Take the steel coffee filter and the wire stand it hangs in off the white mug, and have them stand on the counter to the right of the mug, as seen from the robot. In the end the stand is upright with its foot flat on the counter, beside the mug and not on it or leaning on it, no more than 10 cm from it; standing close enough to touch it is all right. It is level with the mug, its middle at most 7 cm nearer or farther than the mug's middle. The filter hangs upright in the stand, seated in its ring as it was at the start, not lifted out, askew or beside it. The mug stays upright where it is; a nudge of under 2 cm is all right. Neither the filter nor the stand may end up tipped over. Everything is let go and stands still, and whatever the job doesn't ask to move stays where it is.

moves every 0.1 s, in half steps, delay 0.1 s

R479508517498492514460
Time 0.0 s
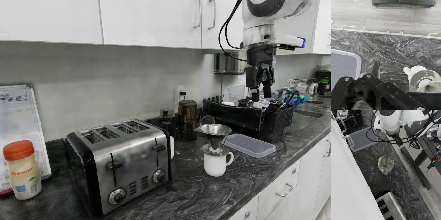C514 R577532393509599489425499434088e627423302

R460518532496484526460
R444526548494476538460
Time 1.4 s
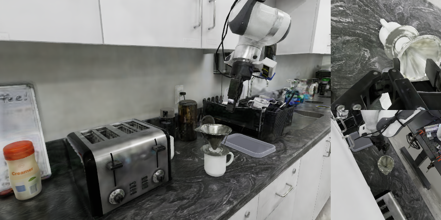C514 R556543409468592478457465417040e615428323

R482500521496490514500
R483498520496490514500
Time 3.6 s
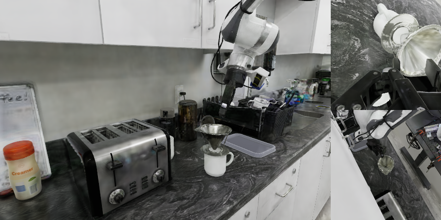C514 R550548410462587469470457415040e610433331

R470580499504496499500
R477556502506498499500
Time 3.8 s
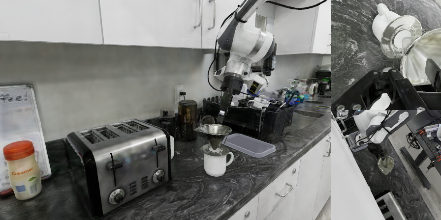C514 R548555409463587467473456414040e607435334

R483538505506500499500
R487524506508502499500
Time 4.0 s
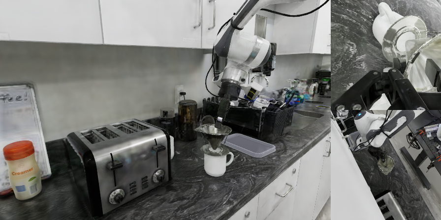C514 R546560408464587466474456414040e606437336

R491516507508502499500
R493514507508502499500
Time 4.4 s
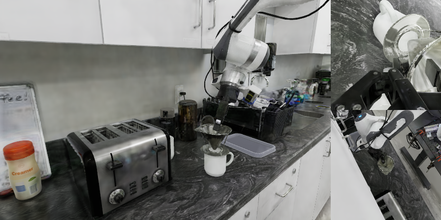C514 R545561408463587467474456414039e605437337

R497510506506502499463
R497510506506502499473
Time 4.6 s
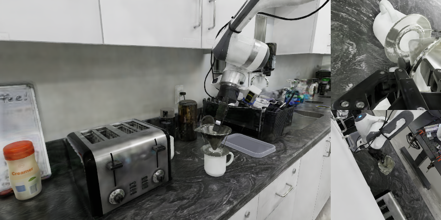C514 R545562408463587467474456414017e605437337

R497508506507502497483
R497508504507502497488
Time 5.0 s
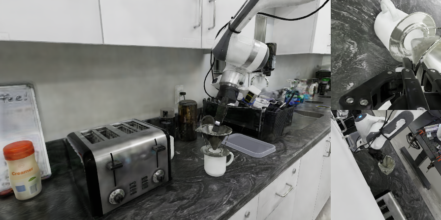C514 R544562409463587468474457414013e605437337

R502498498
R505488497
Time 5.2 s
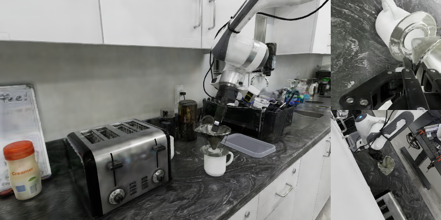C514 R544562410463588469474458413013e605437337

R507472495
R507458495
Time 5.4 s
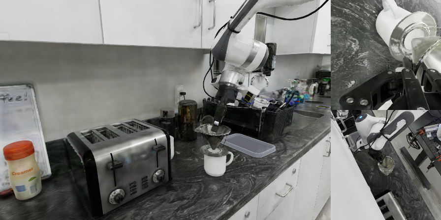C514 R543562410463588469474459413013e605437337

R507458495
R507460493
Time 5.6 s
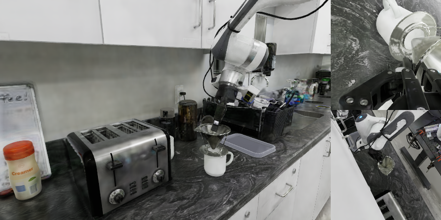C514 R543561410463588470474459413013e605437336

R509468491
R510474489
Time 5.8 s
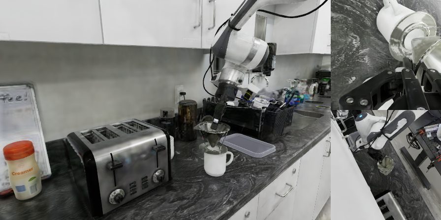C514 R543559410462588471474460412013e605437336

R510476487
R510478487
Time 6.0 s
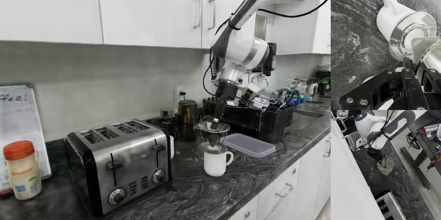C514 R543559411462588471474460412013e605436336

R510478487
R508482487
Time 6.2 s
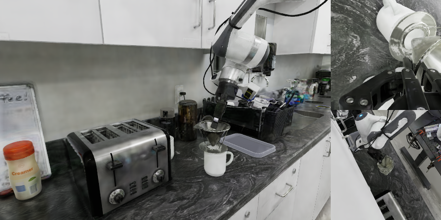C514 R543558410462588471473460413013e606436335

R506488491
R503496494
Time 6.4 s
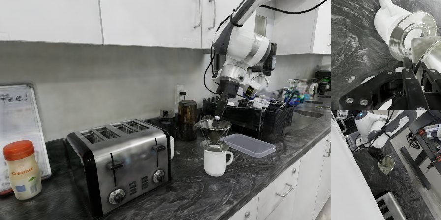C514 R544556409463588470473459413013e606435334

hold
R500504500
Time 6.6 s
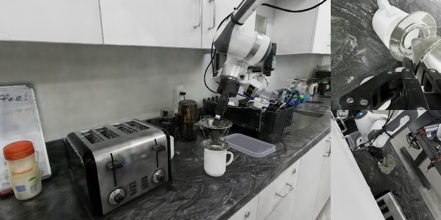C514 R544556409463588470473458413013e607435334

R500504502
R499504504
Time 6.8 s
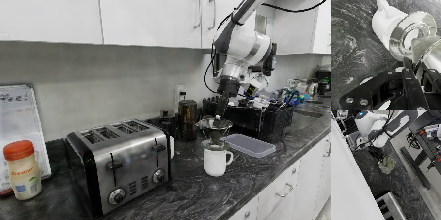C514 R545556409463588469473458413013e607435334

R497502504
R497502504
R497502504
R497502504
R499502504
R499502504
R520502526
R541502545
R543502547
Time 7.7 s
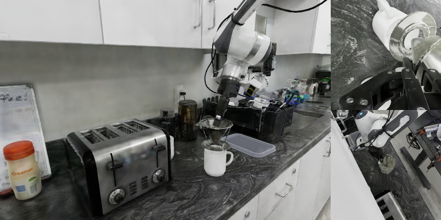C514 R546556409463588470472459413013e607435334

R553500559
R557502564
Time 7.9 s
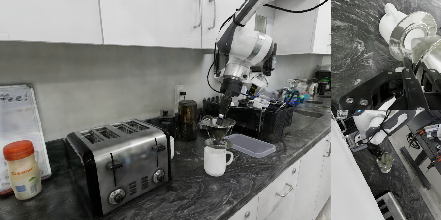C514 R550556414464588470471459414013e607436336

R546502556
R549502561
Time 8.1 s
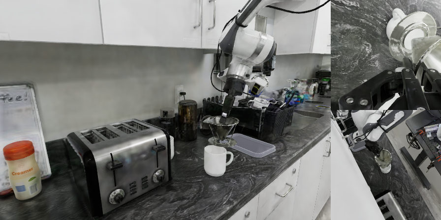C514 R554556417464588470470459414013e608437337

R552502565502494502490
R542502553502494502490
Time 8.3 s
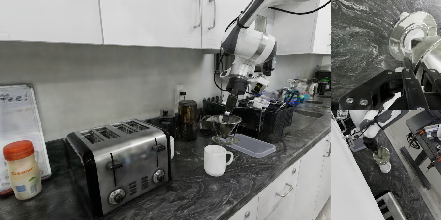C514 R558556420464588470470459414013e608438339

R547512558500494502490
R551522561
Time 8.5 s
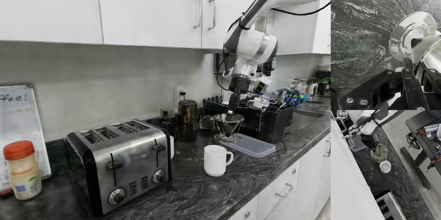C514 R562556425464588470470459414013e609439342

R538522551
R524548538
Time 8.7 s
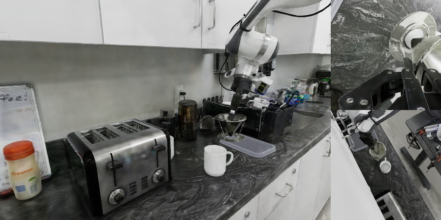C514 R565557428464588470470459414013e609441344

R508570524501496504490
R498590514501496504490
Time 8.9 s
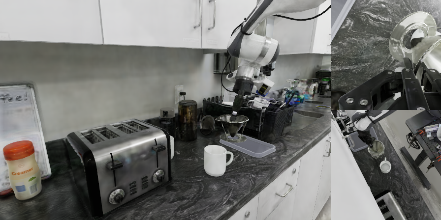C514 R568560430465588469471458414013e609443346

R492594513503496505490
R489580517505498507490
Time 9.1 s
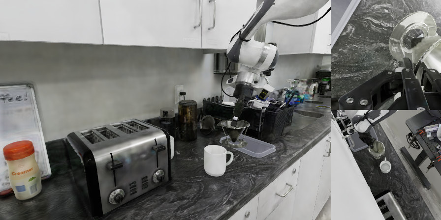C514 R569566429466588468471457414013e608445349

R489568518505500507490
R488554522507500507490
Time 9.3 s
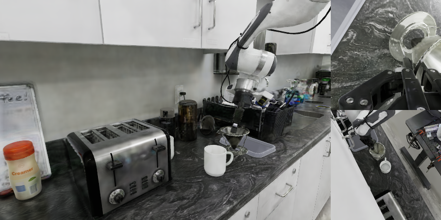C514 R569572429467588467472457414013e606448351

R490544523507500507490
R488538522507500509490
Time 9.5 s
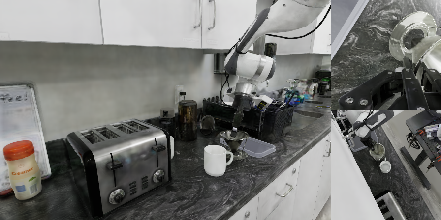C514 R569576429467588467472457414013e606449353

R489534520507502509490
R491530521507502509490
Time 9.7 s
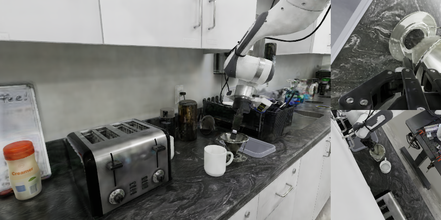C514 R569579429467588467472457414013e605451354

R491524519507502507490
R491522519507500507490
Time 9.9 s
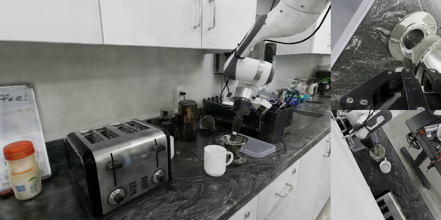C514 R569580429466588467472457414013e605452354

R489522518507500507490
R489520518507500507490
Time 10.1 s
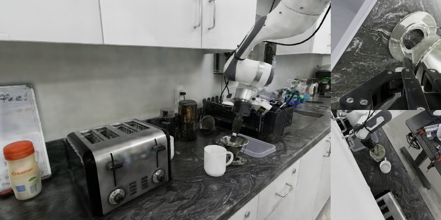C514 R569582429467588467472457414013e605452355

R489518518505502509490
R491516519505502509490
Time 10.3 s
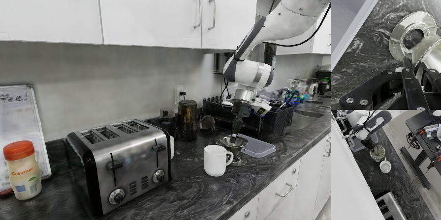C514 R568583429467588467472457414013e605453355

R491512519507502509490
R491510517507502507490
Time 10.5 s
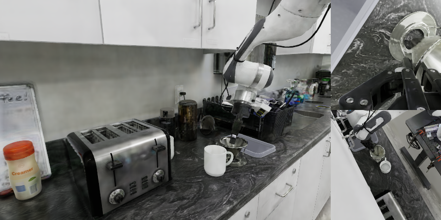C514 R568583429467588467472457414013e605453356

R491506517507500507490
R489506517507500507490
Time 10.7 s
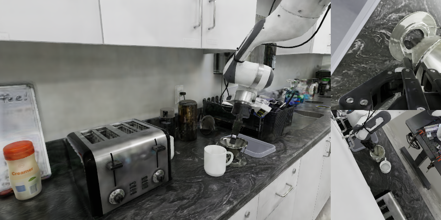C514 R568584429466588467472457414013e605453356

R491506517507500507490
R492506515505502507490
R494506513505502507490
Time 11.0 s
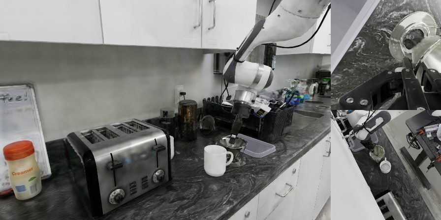C514 R568584430466588468472458414013e605453356

R497506508
R499504506
